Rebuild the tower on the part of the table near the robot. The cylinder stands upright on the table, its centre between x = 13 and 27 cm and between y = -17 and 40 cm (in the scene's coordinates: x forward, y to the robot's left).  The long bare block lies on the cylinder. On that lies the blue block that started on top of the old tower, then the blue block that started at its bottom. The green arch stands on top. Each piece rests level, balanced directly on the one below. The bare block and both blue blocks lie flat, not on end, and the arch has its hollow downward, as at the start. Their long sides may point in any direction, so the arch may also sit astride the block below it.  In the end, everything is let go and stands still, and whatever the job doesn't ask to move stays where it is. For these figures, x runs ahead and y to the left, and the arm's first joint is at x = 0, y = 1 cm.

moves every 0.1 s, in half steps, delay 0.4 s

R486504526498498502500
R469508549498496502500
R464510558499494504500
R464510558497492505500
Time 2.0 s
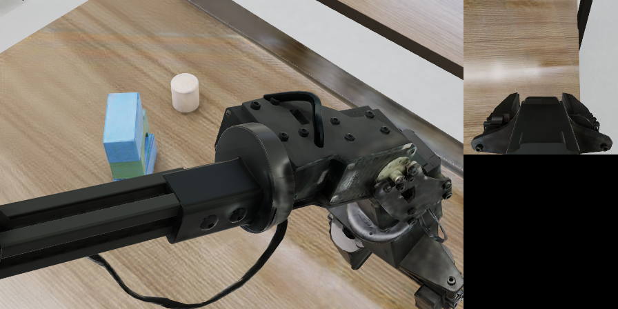C551 R526612314528596510432512572052

R463512562495490505500
R457516567493488507500
R468512545495492507500
R468512545495492505500
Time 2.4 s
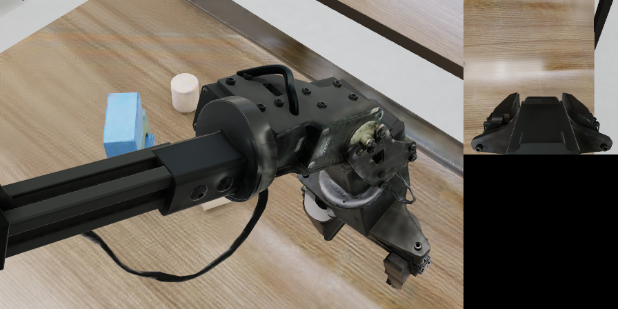C551 R521614322526596511430511570052

R465514552495494505500
R457516565493490507500
R468512543493492505500
R470514543495492505500
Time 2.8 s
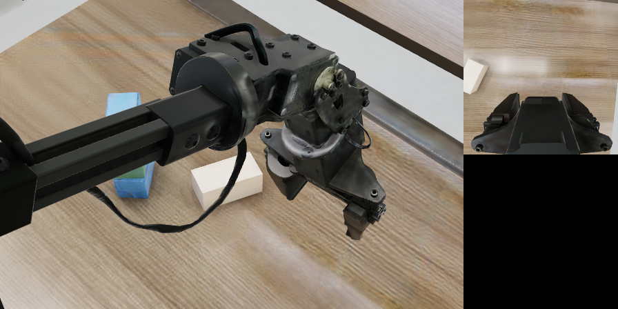C551 R515616333522597511425509566052

R467514549495494505500
R459516563493490507500
R466512543495492505500
R468514543495494505500
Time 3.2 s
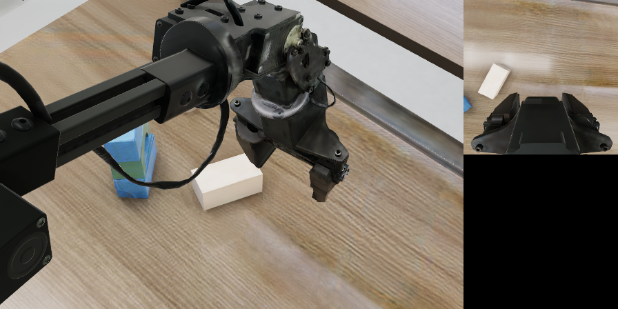C551 R509619343518598510422508561052

R465516552495494507500
R459520563493492507500
R468514541495494505500
R468514541495494505500
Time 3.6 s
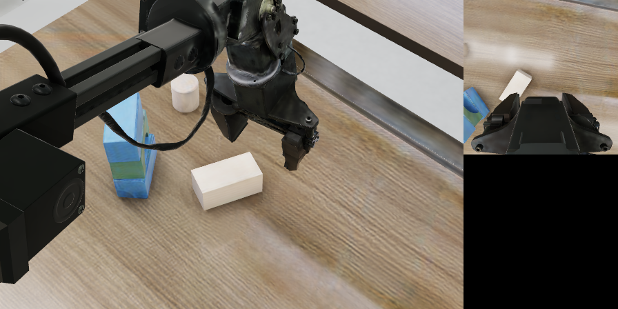C551 R504622353514599508418507557052

R465514550495494507500
R459520563495492507500
R466516541495494505500
R465518539495496505500
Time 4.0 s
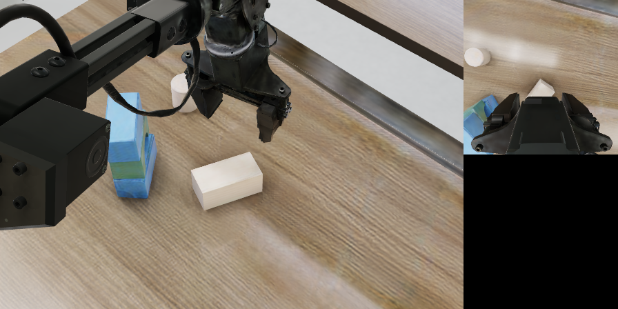C551 R498625362511599507415506552052

R465516550495494505500
R462520556493492507500
R465518539493494505500
R472516530495496505500
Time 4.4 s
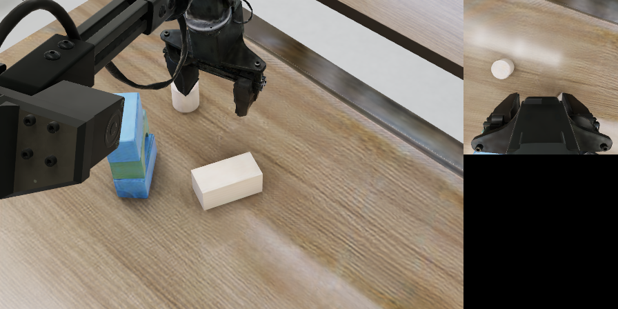C551 R493628372508600506412504548052

R478512528495496505500
R479510525495496505500
R481510519494496503500
R484508514496496503500
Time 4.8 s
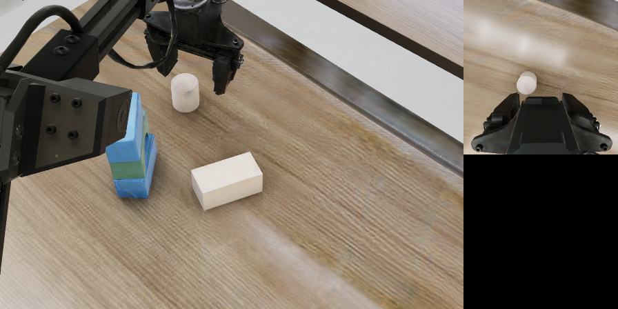C551 R487631382504600503410502543052

R487504510
R492508503
R494510499
R496512499
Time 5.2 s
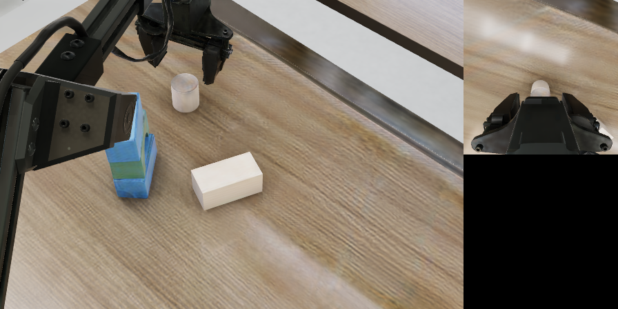C551 R484633387501600502409500541052

R495514497
R496510499
R495504497
R495502497
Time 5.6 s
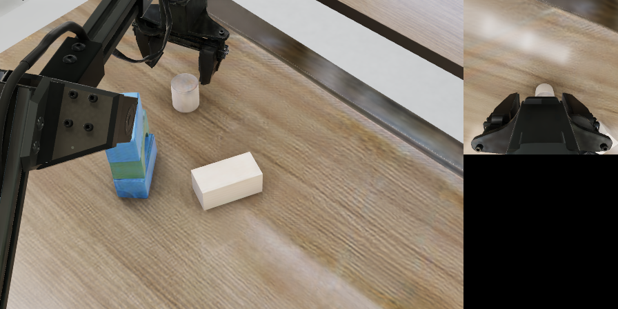C551 R483635388501600502409500541052

R495500497
R495498497
R495500497
R497500496
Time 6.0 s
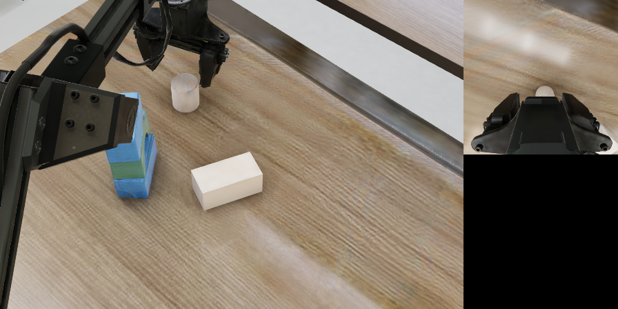C551 R483636388501600502409500541052

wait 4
R504512499
R512526496
R514530498
R514532496
R510530497498500500494
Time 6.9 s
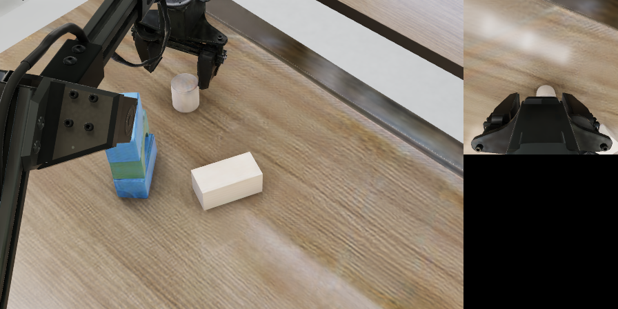C551 R483636388501600501408500540052

R508530497498500500495
R508522499500502500490
R508516499500502500492
R508508499500500500473
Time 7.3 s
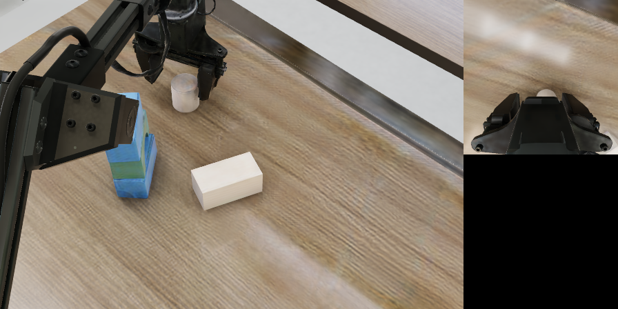C551 R483641388501600501408500540051

R508506499500500500477
R508504499500502500486
R508504499500502500490
R508504499500502500490
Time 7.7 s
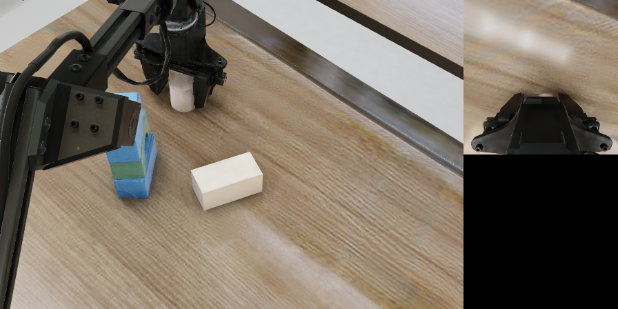C551 R483644388501600501408500540036

R508504499500502500490
R502476502
R497450505
R520444487500504500490
R543452474502506500490
R548456471504508499490
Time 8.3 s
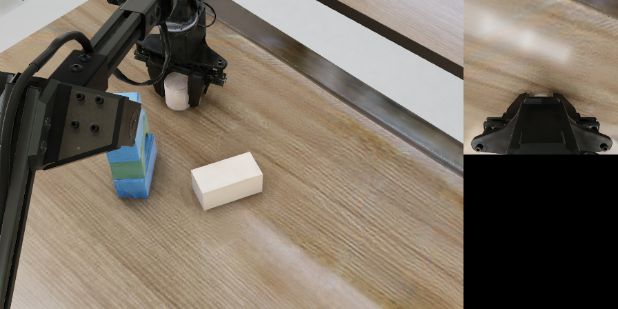C551 R483644388501600501409500540028

R548466453502512500490
R538472440500512500490
R535470436502512500490
R526474460504508497490
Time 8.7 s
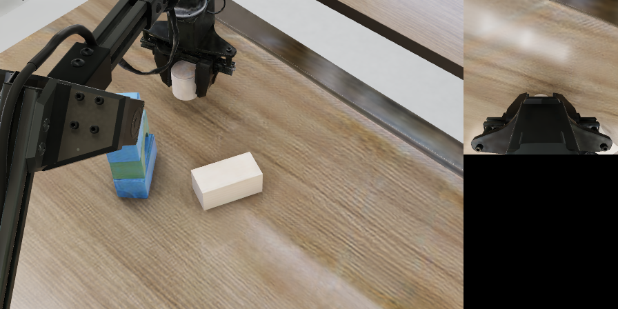C551 R488637384500600500410500543028

R524478454504510497490
R520484443502512500490
R522482428502512500490
R519480453504510497490
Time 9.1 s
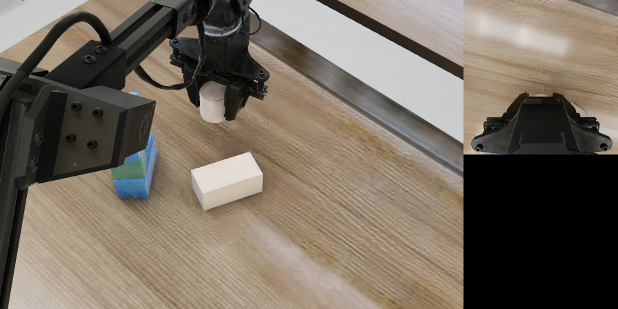C551 R494634374500600499413500550028

R515484449502510498490
R511490440502510500490
R511492426502512500490
R513488450502510498490
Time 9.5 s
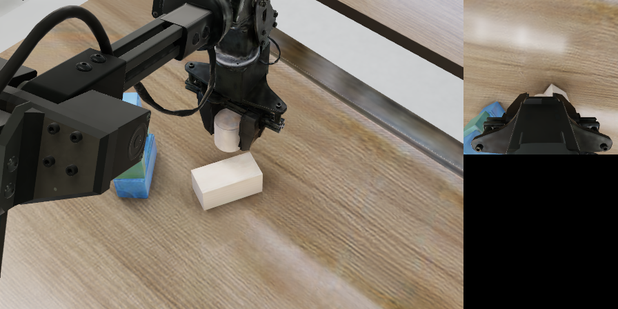C551 R498633362500600499418500557028

R507490448502510498490
R501498437502512498490
R501498423502514500490
R507494448502510500490
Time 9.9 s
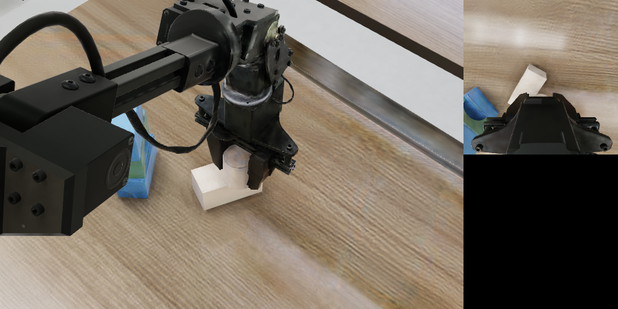C551 R499633352500600499421500561028

R499500452502510498490
R488508443502512498490
R482510434500512500490
R491504453502510498490
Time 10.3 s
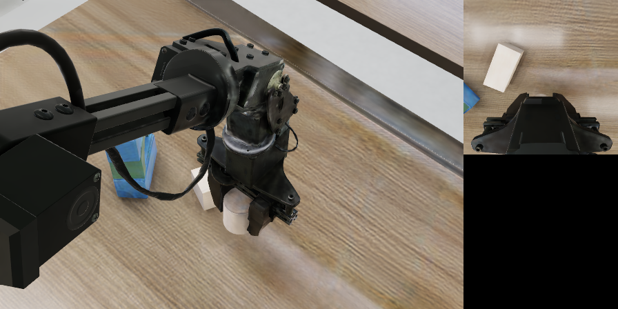C551 R500633339499600499426500568028

R489506467502510498490
R484510474502510498490
R480510477502510500490
R483506480502510500490
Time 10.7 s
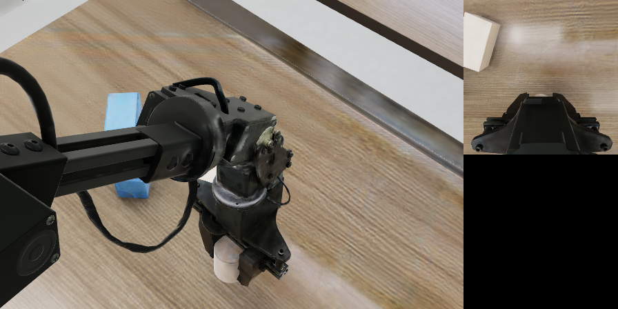C551 R497636330499600499430500571028

R488504486502508498490
R495506493
R500510498
R502512498
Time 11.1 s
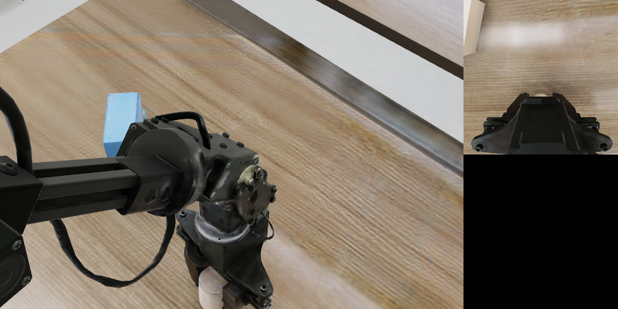C551 R494638325500600499433500574028

R499514496
R500514498
R500510498
R500504498
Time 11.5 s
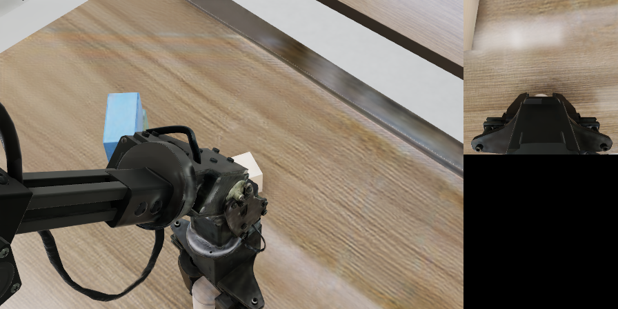C551 R493640324501600501435500576028

hold
hold
hold
R498508500
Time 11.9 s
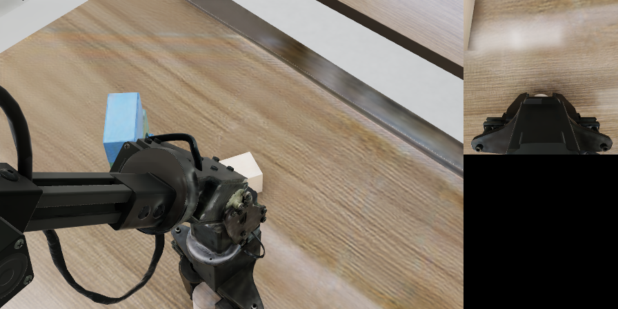C551 R493641324501600501435500576028

R498514500
R498516500498502500505
R498516500
R496510501500500502514
R496504499500500502511
R498500500500498500508
